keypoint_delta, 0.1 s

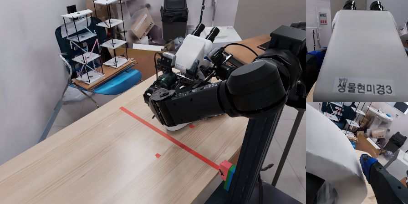R 200 523 955, -57 6 82, 72 -43 54, 32. L 122 460 862, 59 -34 74, 78 -2 -63, 83. Camera 768, 0 61 79, 100 0 0

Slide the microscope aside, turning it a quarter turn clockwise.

R499499498491503494516493509 L506496505490498507509498491
